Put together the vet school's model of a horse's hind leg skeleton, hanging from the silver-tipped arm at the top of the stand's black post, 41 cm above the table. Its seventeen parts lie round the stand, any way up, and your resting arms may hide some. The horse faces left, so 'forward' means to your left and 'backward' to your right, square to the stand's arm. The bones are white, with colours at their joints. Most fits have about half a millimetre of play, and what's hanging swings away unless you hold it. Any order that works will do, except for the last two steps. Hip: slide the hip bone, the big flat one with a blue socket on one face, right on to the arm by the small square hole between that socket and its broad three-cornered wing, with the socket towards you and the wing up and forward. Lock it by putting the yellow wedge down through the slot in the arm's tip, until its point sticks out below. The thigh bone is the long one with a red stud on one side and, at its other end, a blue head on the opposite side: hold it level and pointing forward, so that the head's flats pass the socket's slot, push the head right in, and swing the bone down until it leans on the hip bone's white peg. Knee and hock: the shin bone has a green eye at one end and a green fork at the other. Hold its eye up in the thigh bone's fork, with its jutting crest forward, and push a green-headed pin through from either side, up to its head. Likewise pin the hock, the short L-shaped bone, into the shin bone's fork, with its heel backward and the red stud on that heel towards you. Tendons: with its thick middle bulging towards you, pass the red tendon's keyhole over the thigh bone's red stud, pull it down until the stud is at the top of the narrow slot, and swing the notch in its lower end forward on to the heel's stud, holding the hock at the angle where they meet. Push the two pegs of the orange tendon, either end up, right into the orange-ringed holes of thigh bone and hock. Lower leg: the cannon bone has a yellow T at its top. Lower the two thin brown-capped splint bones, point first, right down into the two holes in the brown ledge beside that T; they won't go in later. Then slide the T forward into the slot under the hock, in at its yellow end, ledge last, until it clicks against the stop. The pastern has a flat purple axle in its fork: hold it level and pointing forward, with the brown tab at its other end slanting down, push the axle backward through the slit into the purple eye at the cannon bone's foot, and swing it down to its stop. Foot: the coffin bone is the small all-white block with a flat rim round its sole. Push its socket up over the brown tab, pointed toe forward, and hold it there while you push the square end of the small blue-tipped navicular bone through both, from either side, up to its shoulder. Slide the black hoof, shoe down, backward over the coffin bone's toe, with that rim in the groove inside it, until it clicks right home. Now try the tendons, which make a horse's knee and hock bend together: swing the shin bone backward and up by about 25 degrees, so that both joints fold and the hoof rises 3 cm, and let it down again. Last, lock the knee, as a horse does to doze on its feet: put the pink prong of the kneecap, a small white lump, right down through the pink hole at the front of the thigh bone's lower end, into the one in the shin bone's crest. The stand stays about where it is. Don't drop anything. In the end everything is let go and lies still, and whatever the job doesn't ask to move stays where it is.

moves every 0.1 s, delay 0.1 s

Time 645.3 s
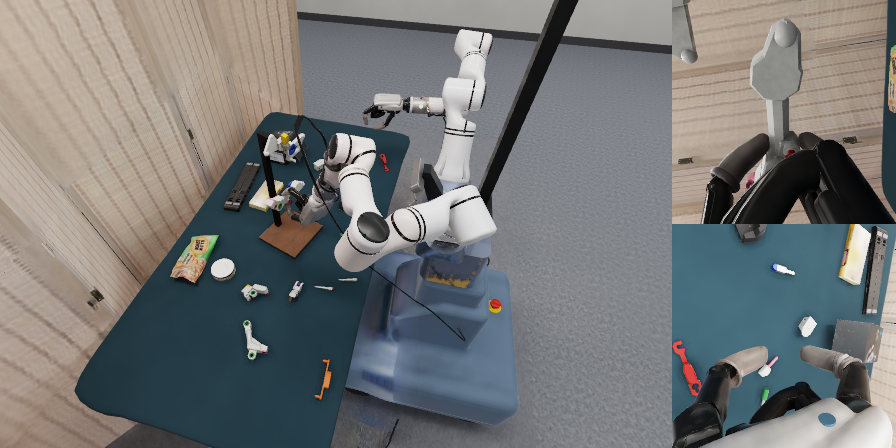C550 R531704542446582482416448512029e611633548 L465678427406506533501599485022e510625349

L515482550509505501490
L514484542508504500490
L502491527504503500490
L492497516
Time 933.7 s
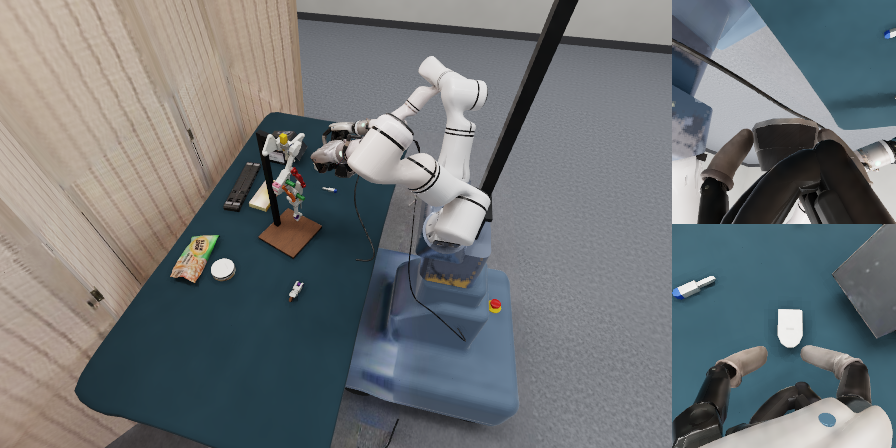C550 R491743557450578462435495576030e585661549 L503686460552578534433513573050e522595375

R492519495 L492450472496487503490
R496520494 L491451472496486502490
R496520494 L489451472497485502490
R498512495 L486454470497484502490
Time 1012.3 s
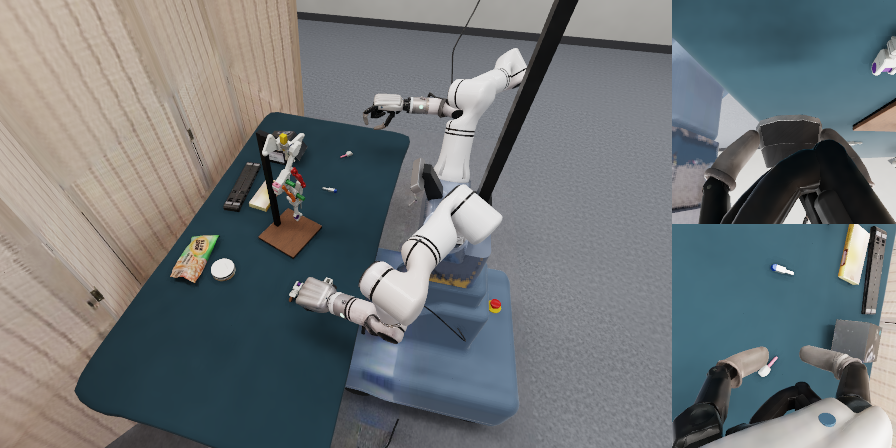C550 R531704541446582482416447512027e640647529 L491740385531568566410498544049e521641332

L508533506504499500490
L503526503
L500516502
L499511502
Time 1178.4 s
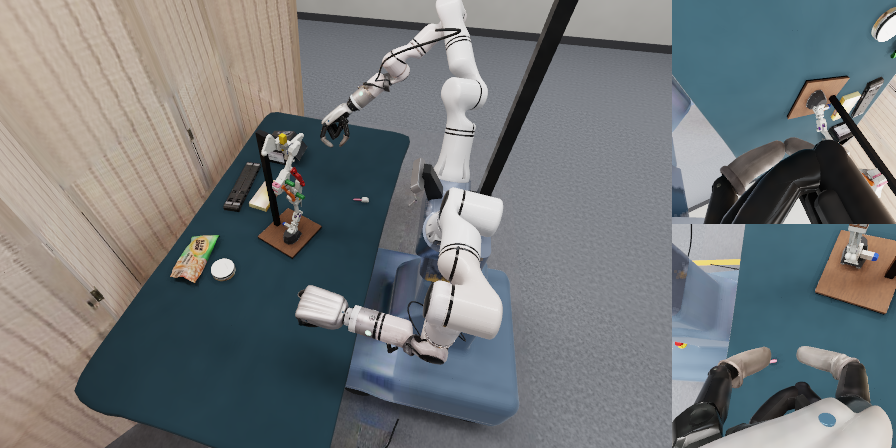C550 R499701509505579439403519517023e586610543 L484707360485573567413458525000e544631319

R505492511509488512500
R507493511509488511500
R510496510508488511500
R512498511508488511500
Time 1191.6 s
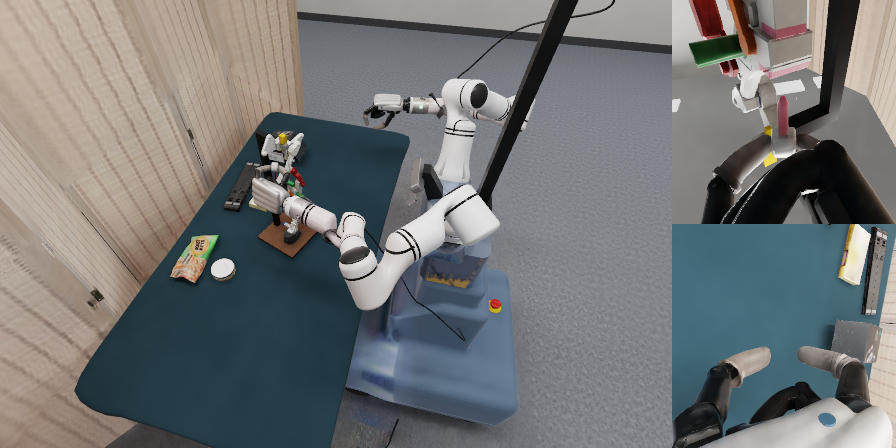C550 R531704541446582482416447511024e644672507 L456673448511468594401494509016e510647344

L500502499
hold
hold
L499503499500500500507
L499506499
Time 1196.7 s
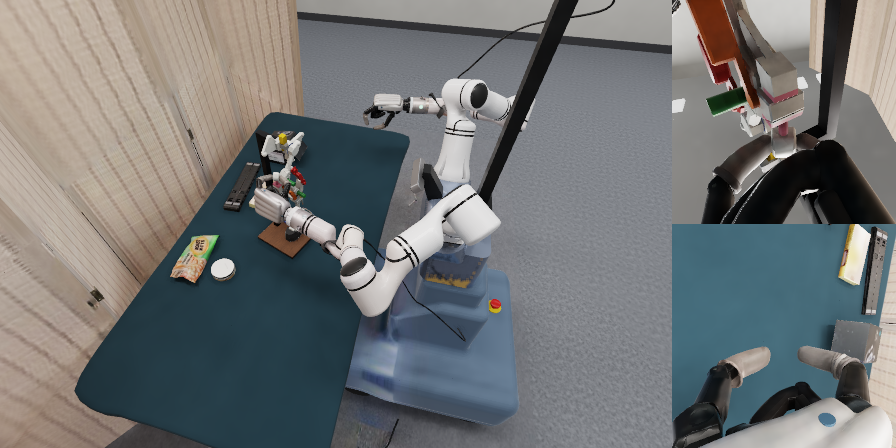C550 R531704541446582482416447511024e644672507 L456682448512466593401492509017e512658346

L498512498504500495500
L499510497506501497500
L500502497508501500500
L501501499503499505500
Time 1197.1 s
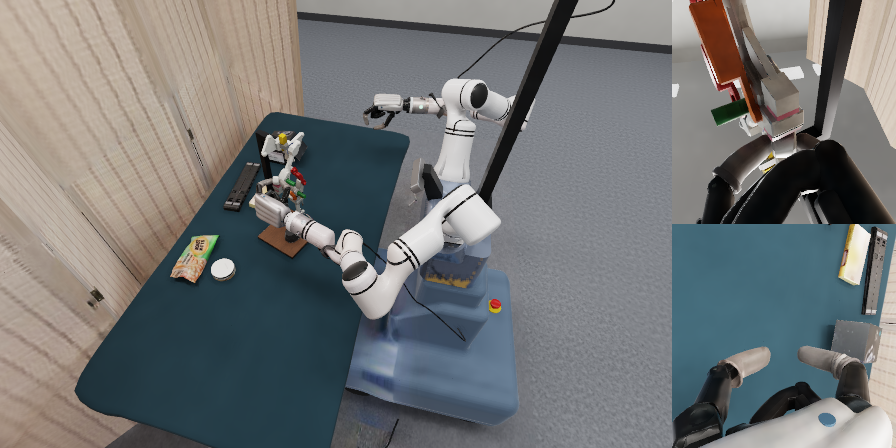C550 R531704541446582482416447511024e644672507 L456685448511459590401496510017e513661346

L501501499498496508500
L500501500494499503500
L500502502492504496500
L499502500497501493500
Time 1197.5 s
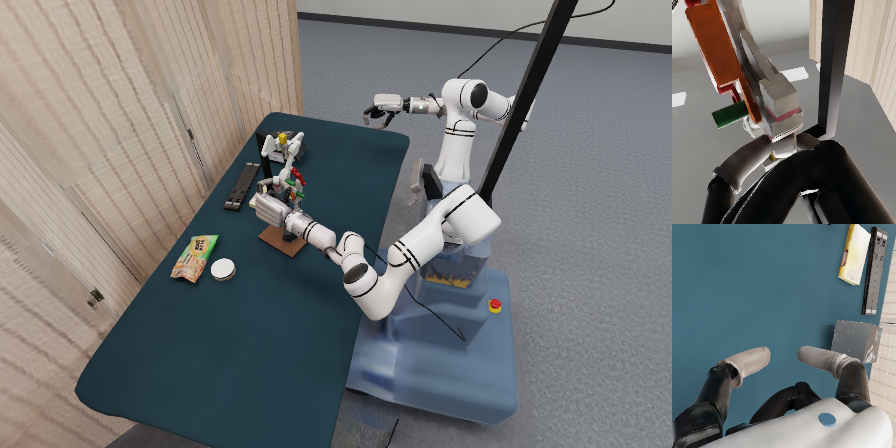C550 R531704541446582482416447511024e644672507 L456685448512462592401491509017e513664347

L498502498504495493500
L500502498507499498500
L502501498507506504500
L501501499499501507500
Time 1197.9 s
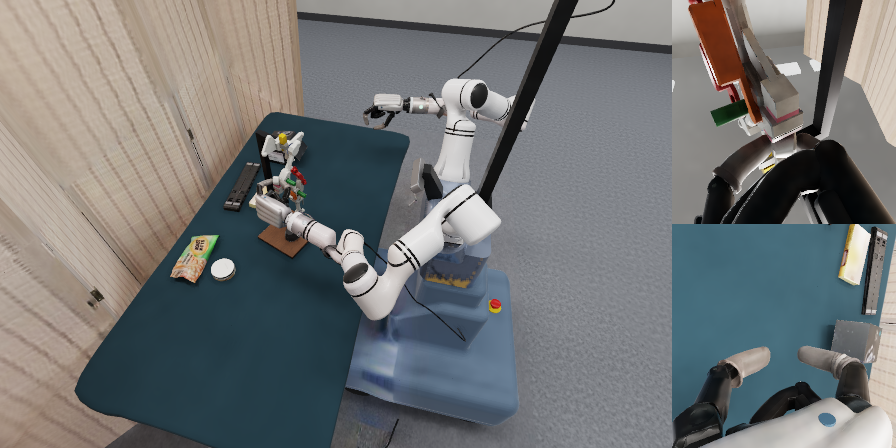C550 R531704541446582482416447511024e644672507 L456686448511457589401496510017e513663346

L500502500492493505500
L500502500497497498500
L500502500501503495500
L499501499500502498500
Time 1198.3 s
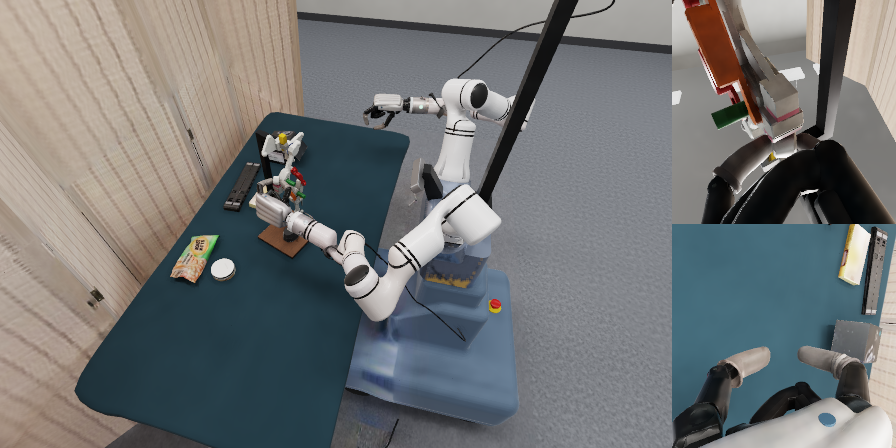C550 R531704541446582482416447511024e644672507 L456685448510460591401493508017e514665346

L499500499e503502497
hold
hold
hold
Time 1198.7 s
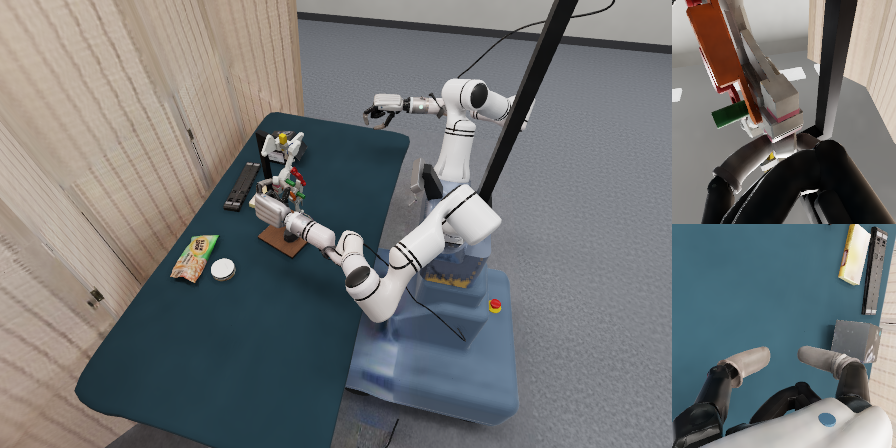C550 R531704541446582482416447511024e644672507 L455685448511460591401493509017e514664345

hold
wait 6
L500500500500500500520
L500500500500500500520
L500500500500500500509
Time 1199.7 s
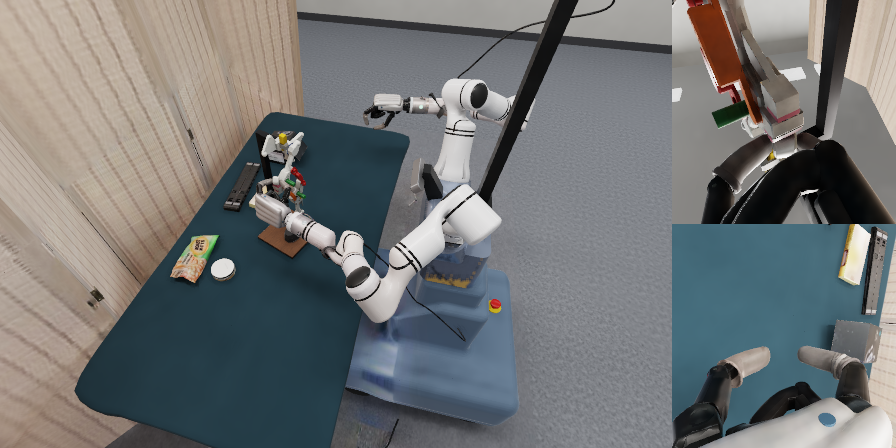C550 R531704541446582482416447511024e644672507 L456686448511460591401494509021e515664345

hold
hold
hold
L499501495
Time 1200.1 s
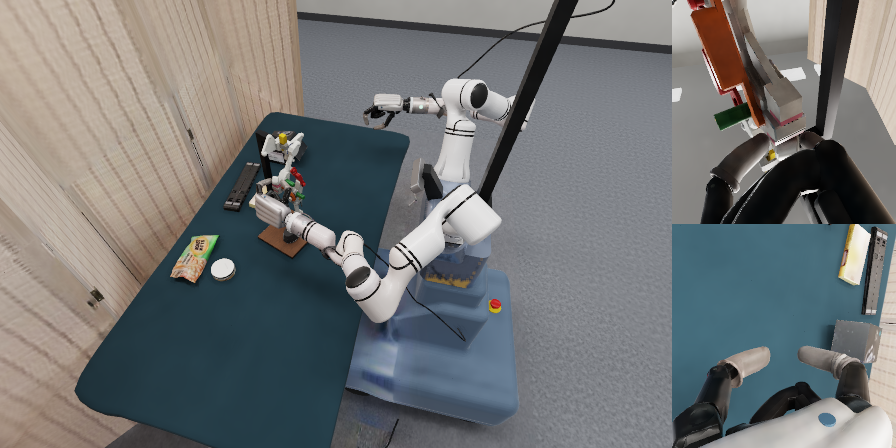C550 R531704541446582482416447511024e644672507 L456686448511461591401494509024e515665345

L498504489
L497508484
L497508484
L498507486
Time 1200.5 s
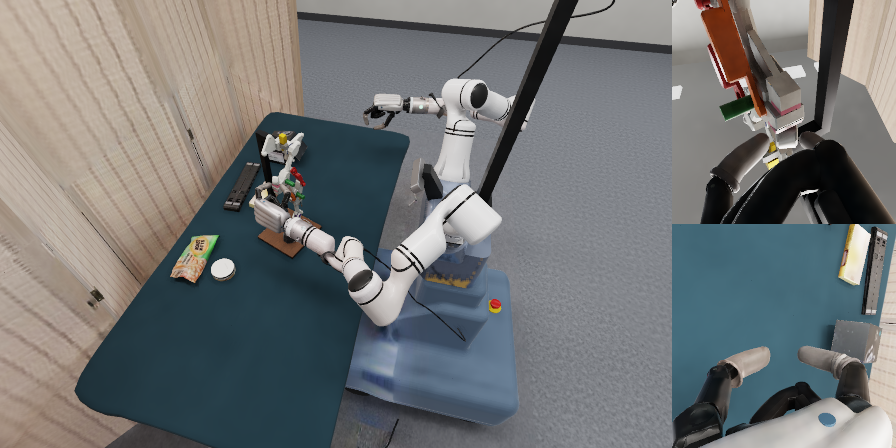C550 R531704541446582482416447511024e644672507 L455687444511460591401494509024e516665343

L499504491
L499503493
L499503493
L498504492
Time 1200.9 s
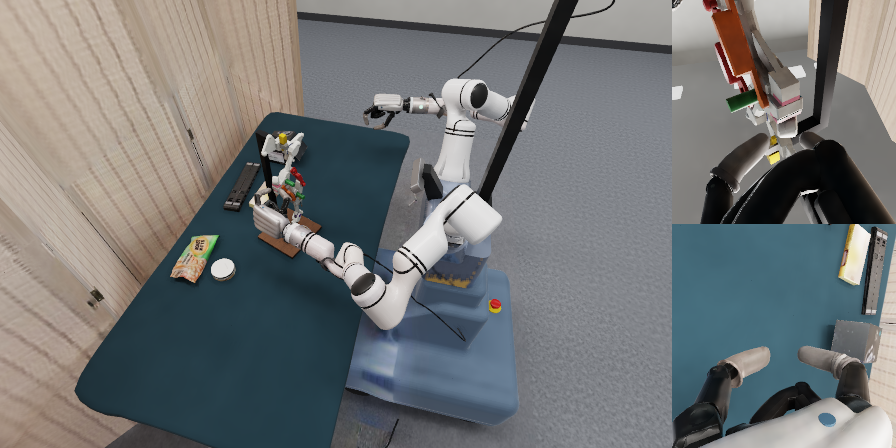C550 R531704541446582482416447511024e644672507 L455689440511460591401494509024e517664341

L498504492
L499504493
L499504493
L499503494
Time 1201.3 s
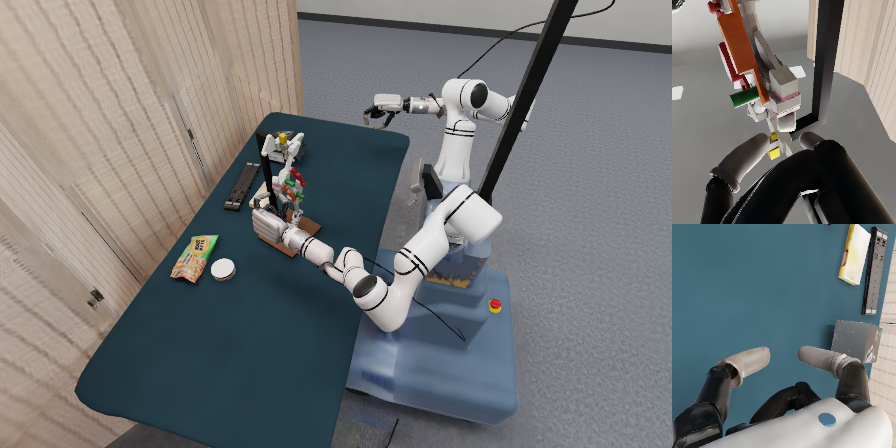C550 R531704541446582482416447511024e644672507 L455690437511460591401494509024e518664340

L499501496
hold
hold
hold
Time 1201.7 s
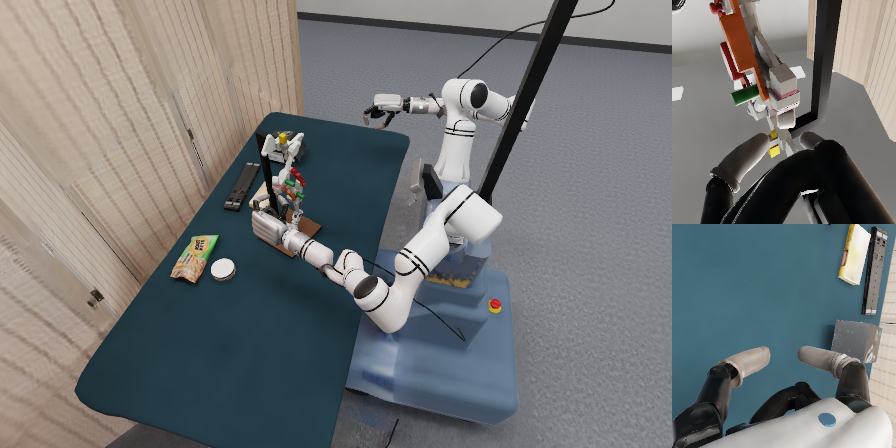C550 R531704541446582482416447511024e644672507 L454690436511460591401493509024e519664339

hold
L506510494495500503500
L512519489490500505500
L517526480486499507500
L519528475484498509500
L519528469483498509500
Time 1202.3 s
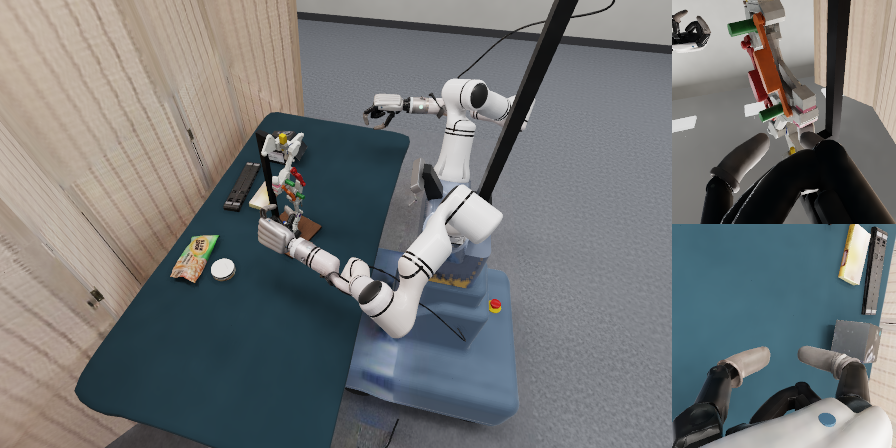C550 R531704541446582482416447511024e644672507 L460699431513477596401486510024e522664336

L519525466483498508500
L518522462483497508500
L517520460483497508500
L516516457483497508500
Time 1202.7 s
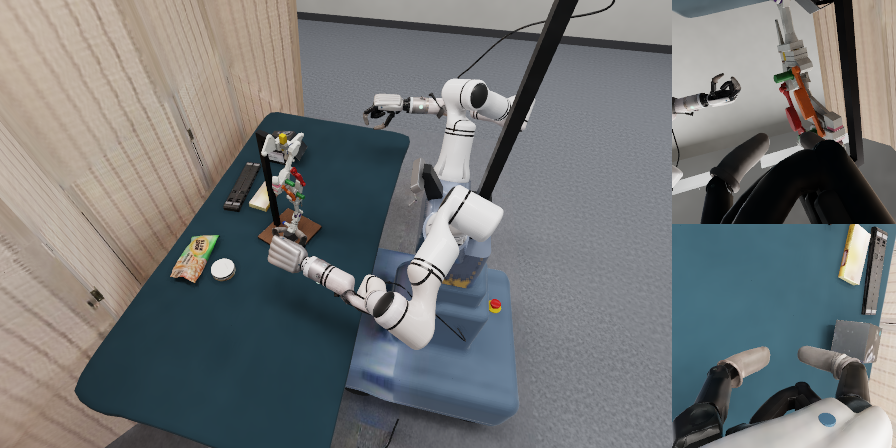C550 R531704541446582482416447511024e644672507 L467709417511503599403477512024e529661329

L516513456483497508500e525487481
L515509454483497508500e526484481
L514506453483497508500
L513502452483497508500
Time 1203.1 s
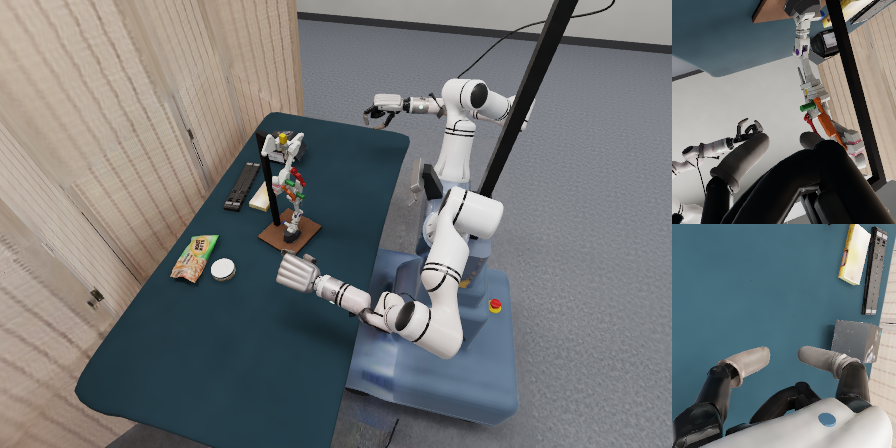C550 R531704541446582482416447511025e644672507 L474714400506529596406469515024e538655322

L513499452483497508500
L512495451482496508500
L512492451482496507500
L511488453483496507500
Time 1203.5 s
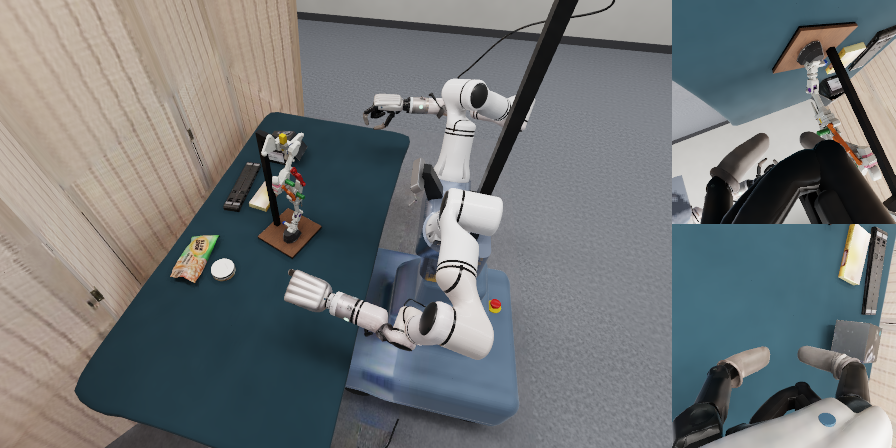C550 R531704541446582482416447511025e644672507 L479713380497552585409463520024e547645317

L511486453482496508500
L509486463486497506500
L507488473490498504500
L504491483493499503500
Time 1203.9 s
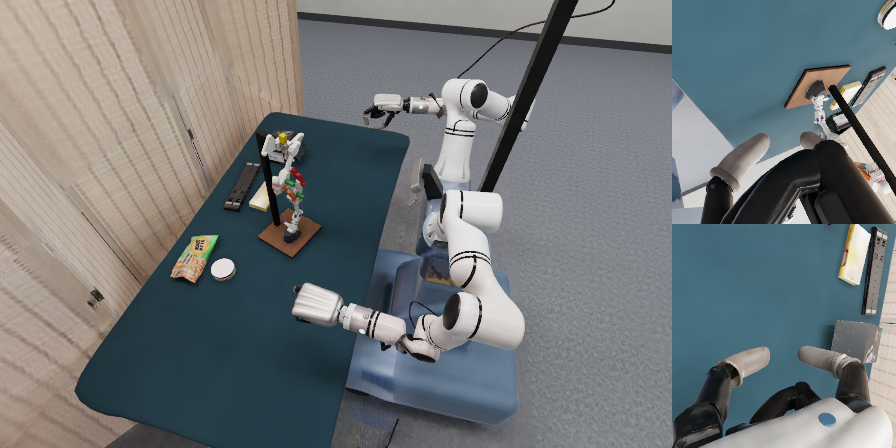C550 R531704541446582482416447511025e644672507 L482708364488569571412459524024e553634316

L502494488495499502500
L501497495
hold
hold
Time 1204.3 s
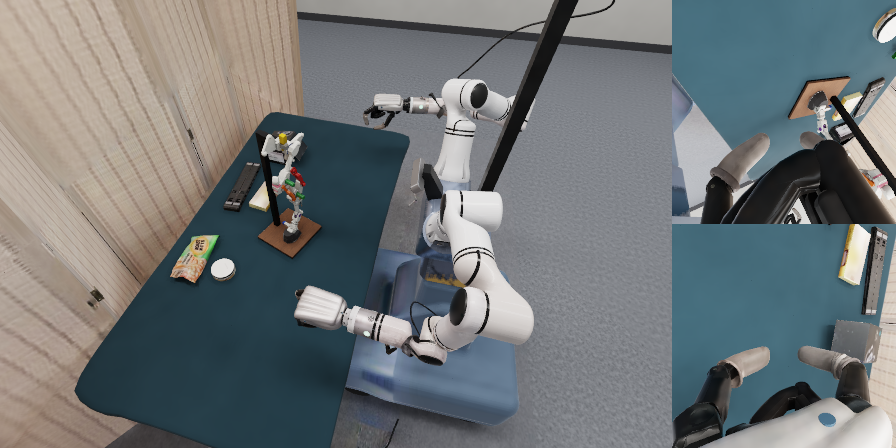C550 R531704541446582482416447511025e644672507 L483707360486573567413459526024e555631316

hold
L499492504497503503500
L499484508493506506500
L498476513490508510500
L497472515488510511500
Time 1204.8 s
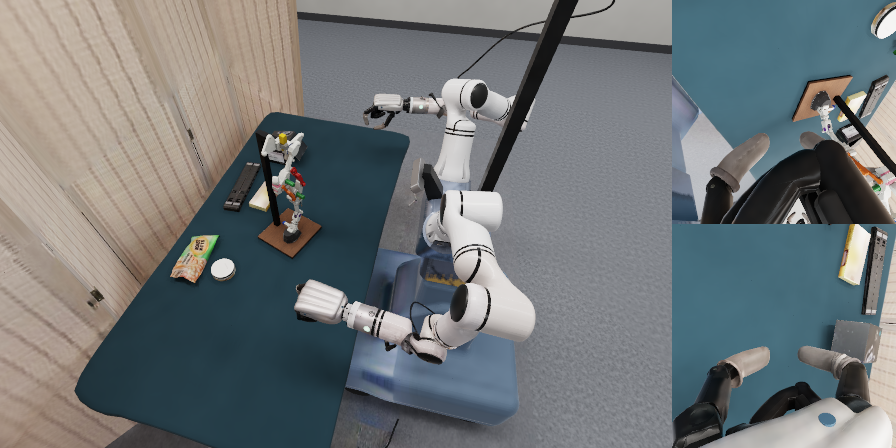C550 R531704541446582482416447511025e644672507 L483703362485577562417456534024e554628317

L497471516488511511500
L497471515487511511500
L498472515487510511500
L499472514487510511500
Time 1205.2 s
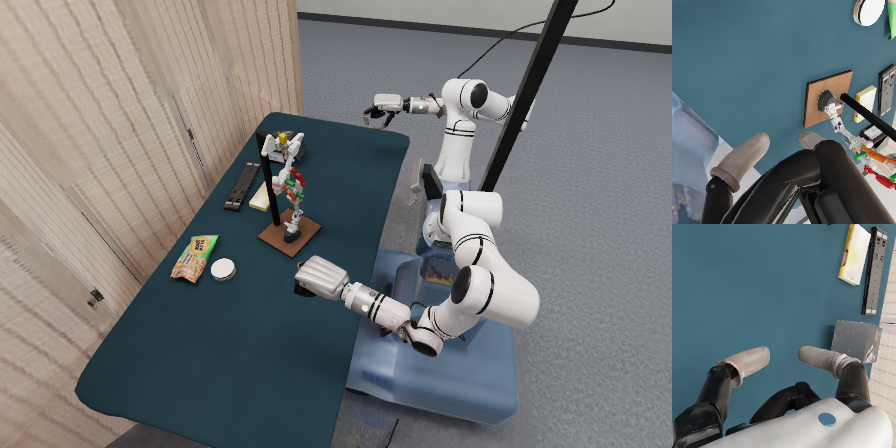C550 R531704541446582482416447511025e644672507 L482692367480584550430452553024e553620319

L499473514488511511496
L499474514488511511500
L499475515487511511500
L499475515487511511500
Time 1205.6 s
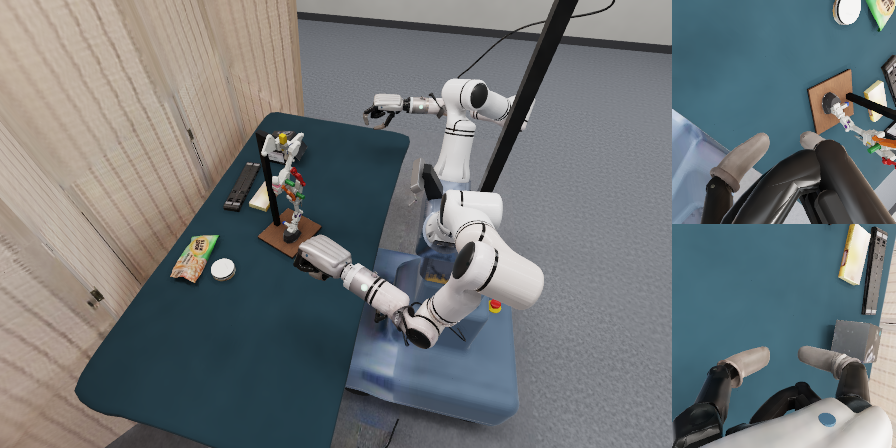C550 R531704541446582482416447511025e644672507 L482681373473589537447454571024e553611323

L499476514487510511500
L499477514487510512500
L500477515487511511500
L500478514487511511500
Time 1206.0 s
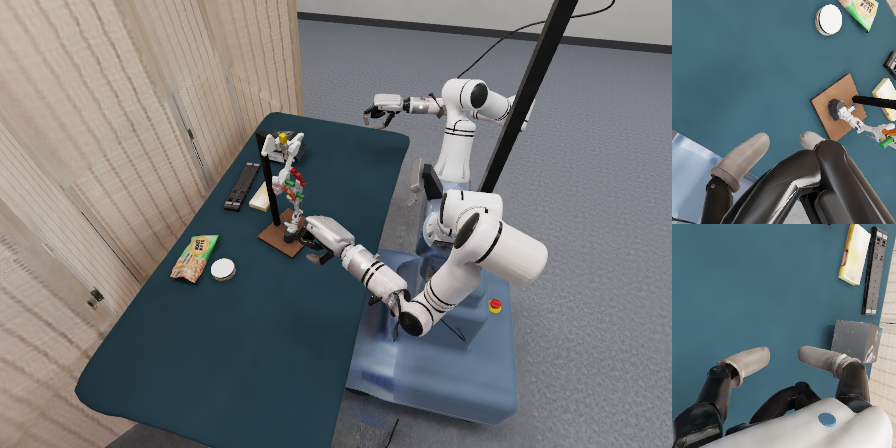C550 R531704541446582482416447511025e644672507 L482672378464590525464462585024e553603329

L500480514487511511500
L500482514487511511500
L499483514487511512496
L499484513487510511500
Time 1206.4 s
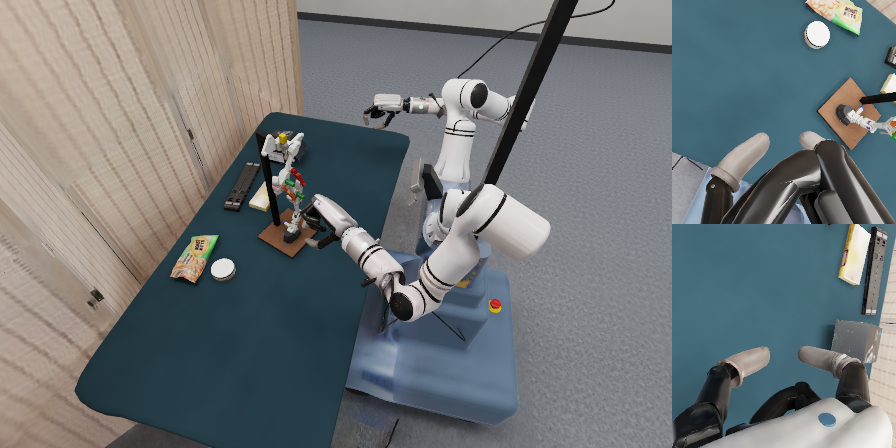C550 R531704541446582482416447511025e644672507 L482666383454588516481473594024e553596335

L500485513487510511500
L500486513487511511500
L500488514487511511500
L499489514486511512500
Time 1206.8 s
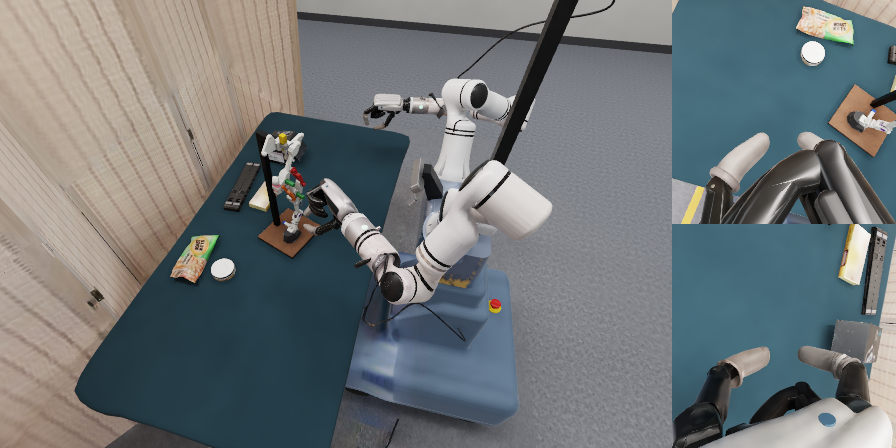C550 R531704541446582482416447511025e644672507 L482659389441581507500491600022e554591341

L499491513486510512500
L499492513487510511500
L499494513487510511495
L499494513486511511495
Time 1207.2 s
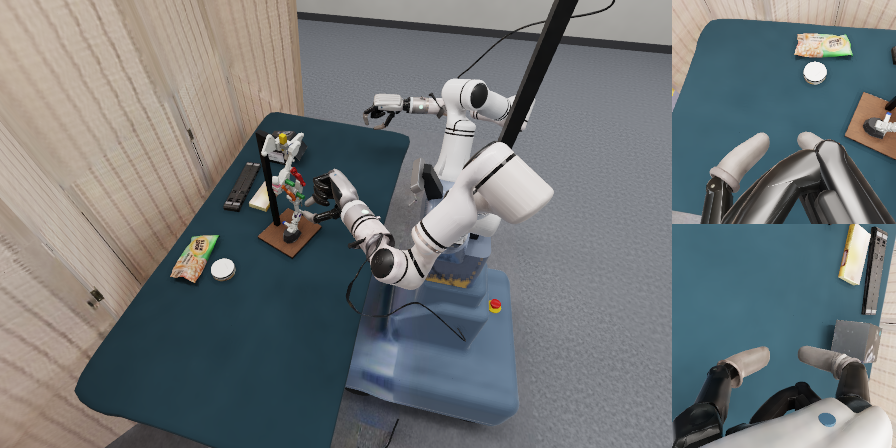C550 R531704541446582482416447511025e644672507 L482656394430571502514511598021e555587346

L499496513486511511500
L498498514487510512500
L498500514487510511500
L499501515487510511500
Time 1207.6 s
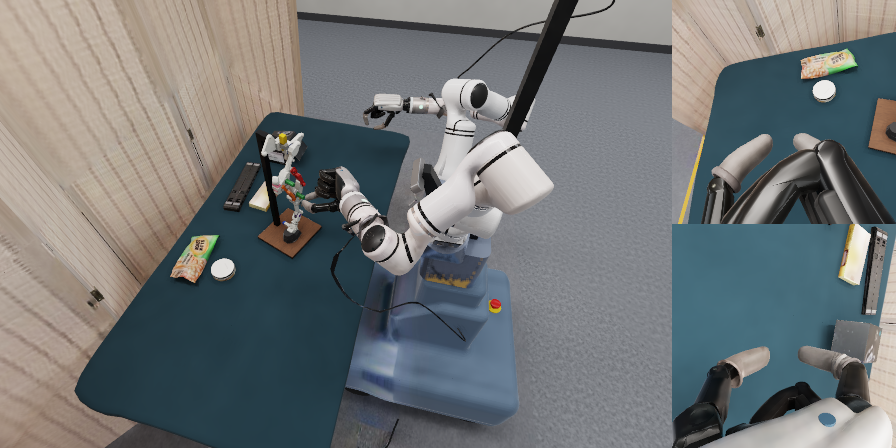C550 R531704541446582482416447511025e644672507 L482655399420560501525532591017e556585349

L498502514487511512500
L499504515487511511500
L498505515487510511500
L497505515487510511500
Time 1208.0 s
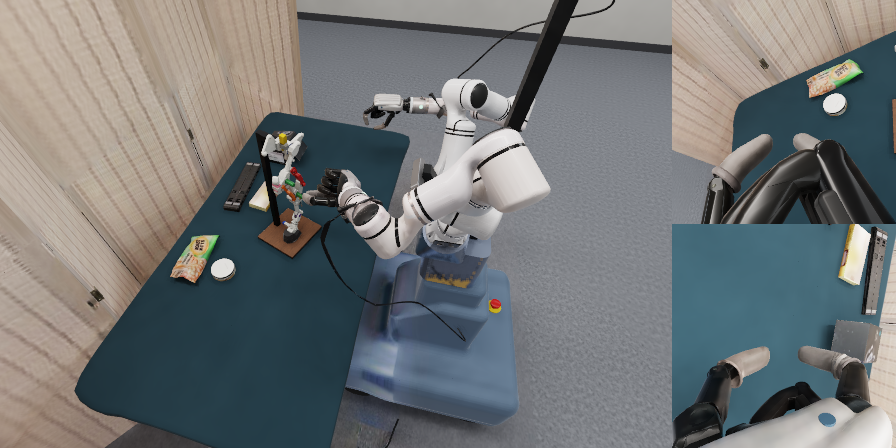C550 R531704541446582482416447511025e644672507 L481656405412547503531553579017e557585349

L498507516487511511495
L498508516487511512495
L497510516487510511500
L497511517487510511500
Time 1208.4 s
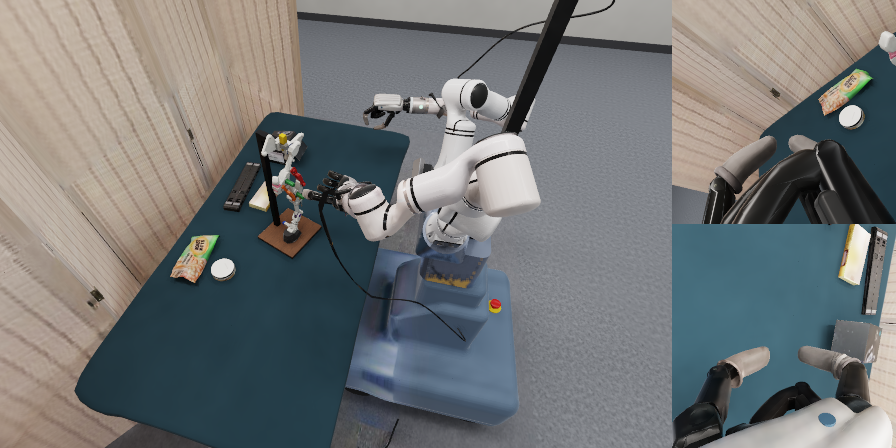C550 R531704541446582482416447511025e644672507 L480660410406534508531571563010e555586347

L496511518487511512500
L497512519488512512500
L496513520488512512500
L496514520487512512500
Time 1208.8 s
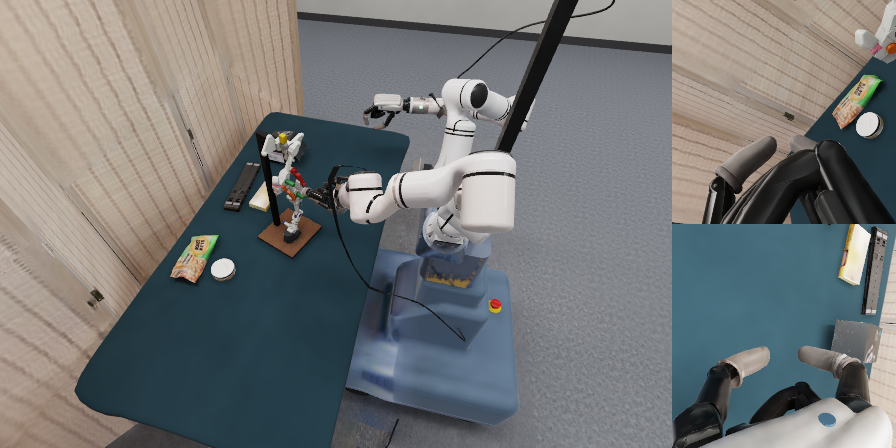C550 R531704541446582482416447511025e644672507 L478666416404522516527586544010e550590343

L496514521487513513500
L496515522487513512500
L496517522487512512500
L496517523487513512500
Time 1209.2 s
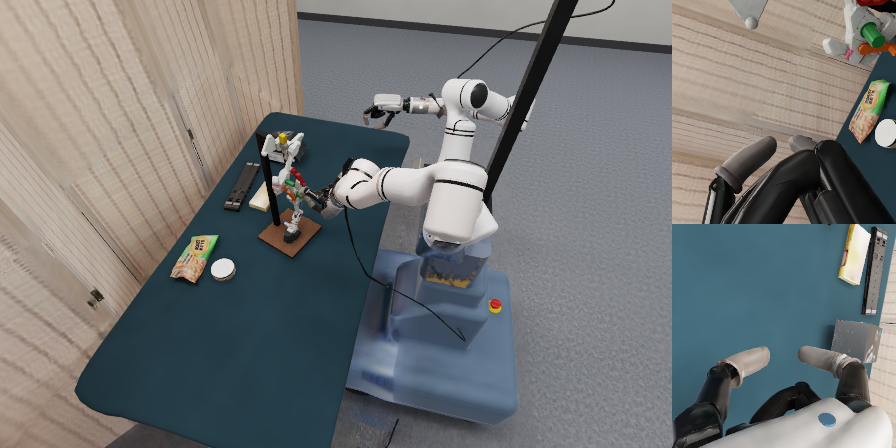C550 R531704541446582482416447511025e644672507 L476672422404513526519595526010e541593343

L496518523487513512500
L495519523487513512500
L495519524487514512492
L494520524487513512492
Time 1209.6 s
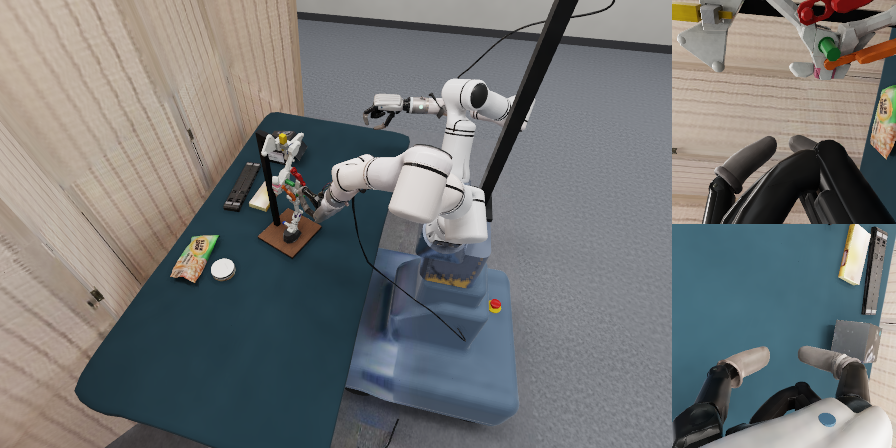C550 R531704541446582482416447511025e644672507 L474680429408504538506600506010e531594352

L493520524487512512500
L494521525487513512500
L494519522488512510500
L494517519489511509500
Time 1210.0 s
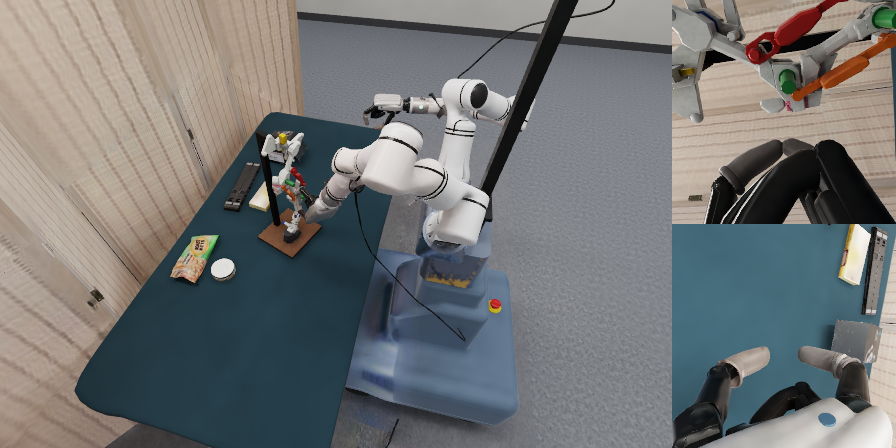C550 R531704541446582482416447511025e644672507 L470689438415497553488598486000e522595368

L490509515494505505500
L488503513498502502500
L485499512
L485499512
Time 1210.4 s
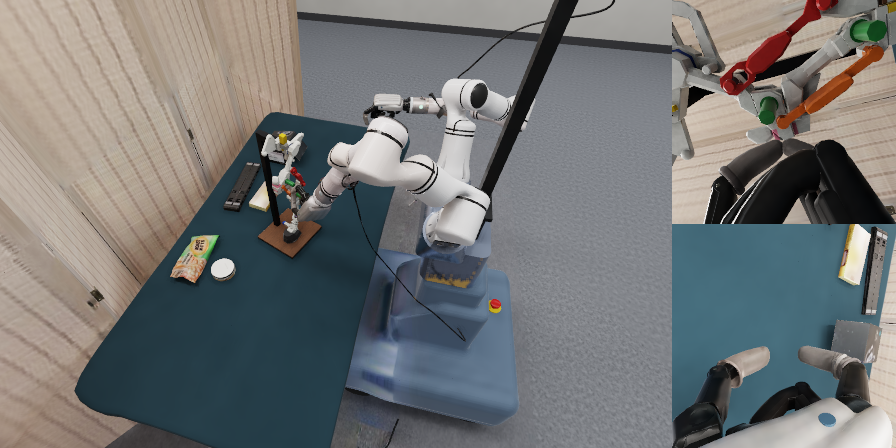C550 R531704541446582482416447511025e644672507 L466692443419496559481596480000e518598376

L489500509
L493501505
L495500504
L495499504
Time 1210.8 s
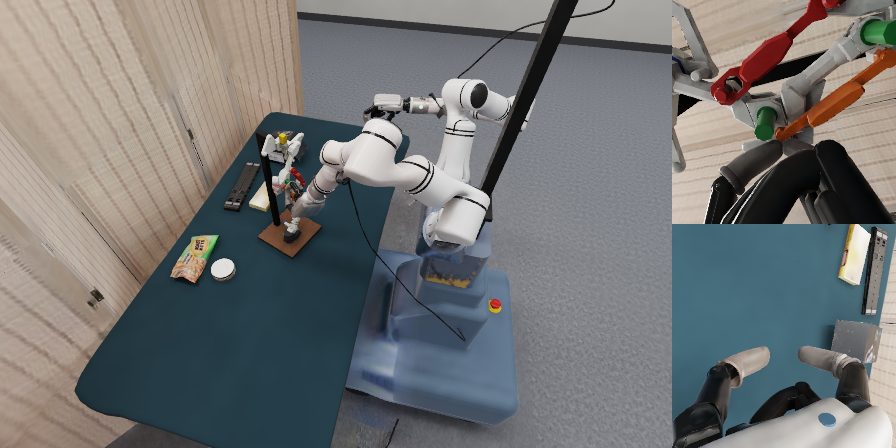C550 R531704541446582482416447511025e644672507 L462692447419496559481596480000e516600377

L495500504
L495500504
L495500504
L495500504
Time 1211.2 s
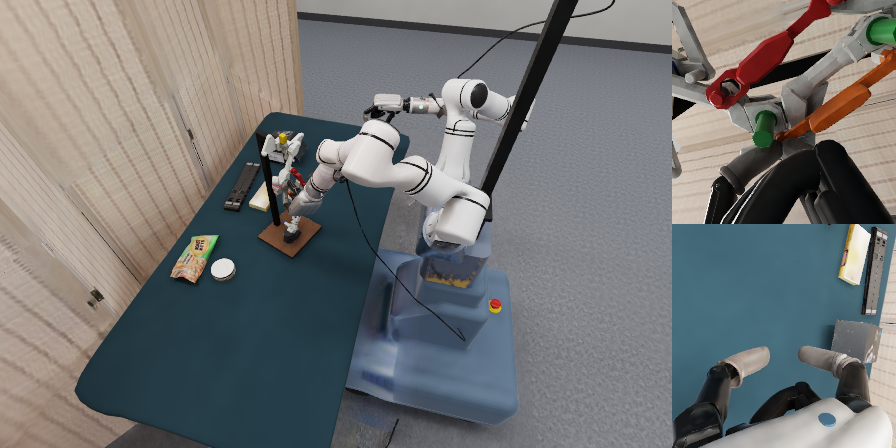C550 R531704541446582482416447511025e644672507 L460692448419496559481596480000e515601378

L500499501
L504499497
L508499496
L508500495
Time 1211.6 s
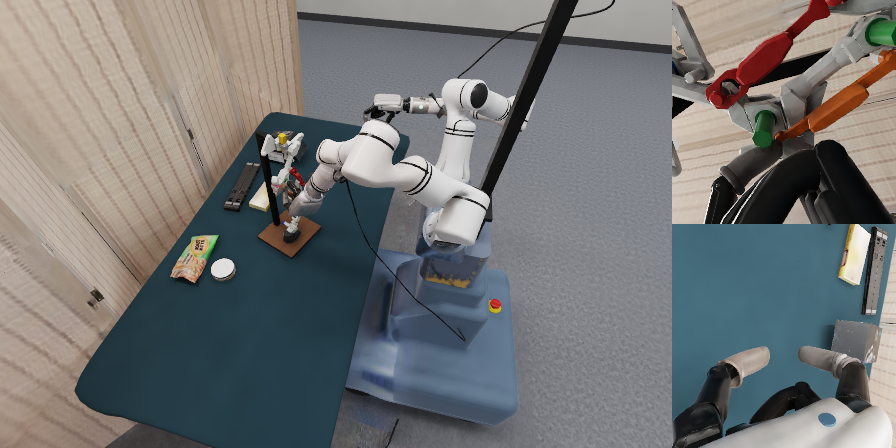C550 R531704541446582482416447511025e644672507 L461692447419496558481596480000e515600378

L511499494
L512499493
L511499494
L506499497
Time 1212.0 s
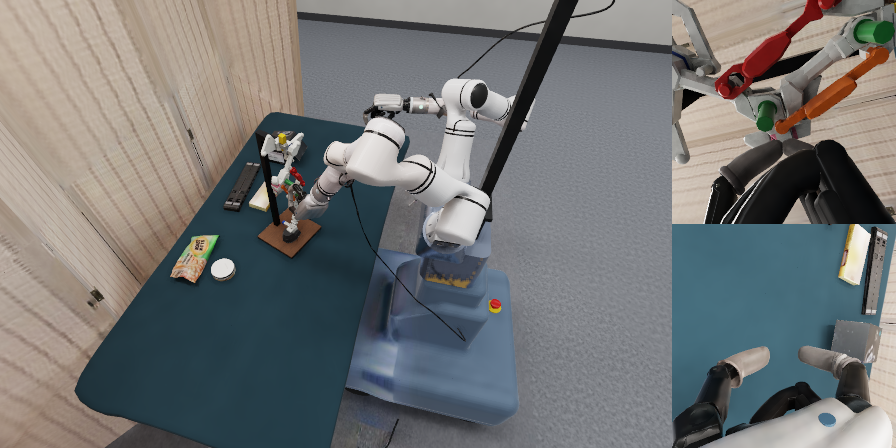C550 R531704541446582482416447511025e644672507 L465692444419496558482596480000e517598376

L505500498
L506500498
L507500497
L506499497
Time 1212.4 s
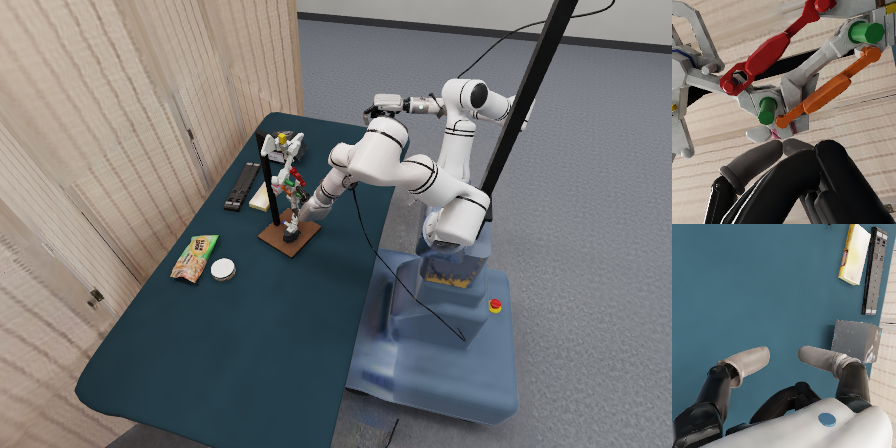C550 R531704541446582482416447511025e644672507 L467693443419496558481596480000e518598376

L505499497
L505500497
L504500498
hold
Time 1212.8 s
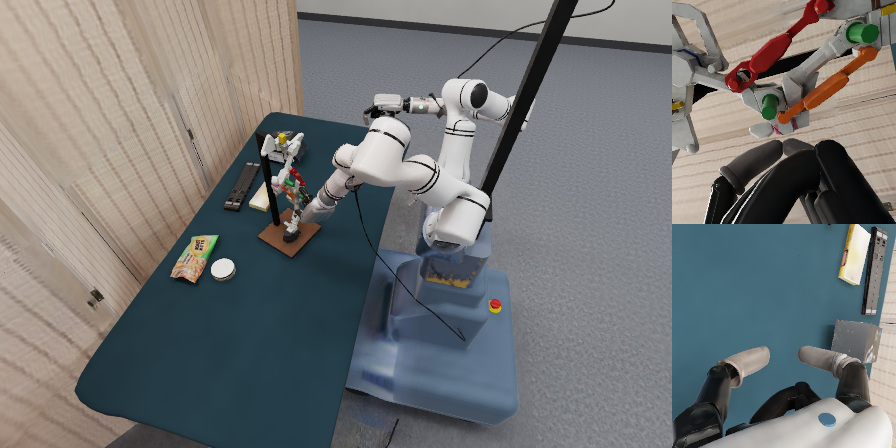C550 R531704541446582482416447511025e644672507 L469692441419496559481596480000e519597375

hold
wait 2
L500500500500500500540
L500500500500500500540
L500500500500500500533
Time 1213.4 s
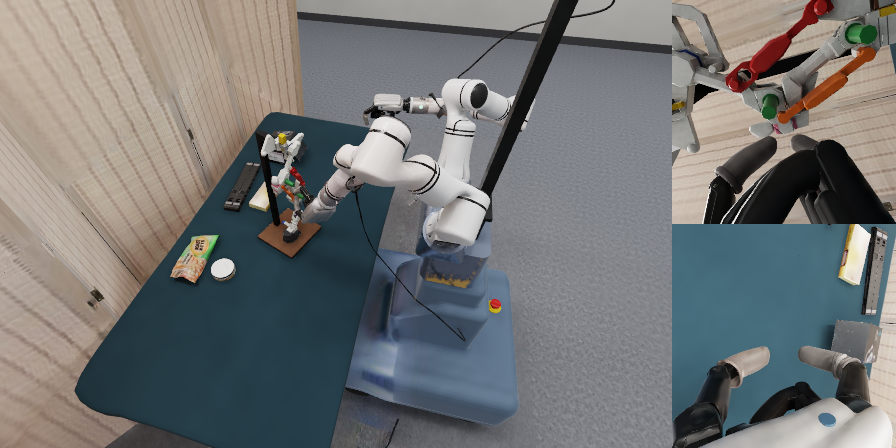C550 R531704541446582482416447511025e644672507 L470692441419496559481596480021e519597374

L500500500500500500513
L500500500500500500507
hold
hold
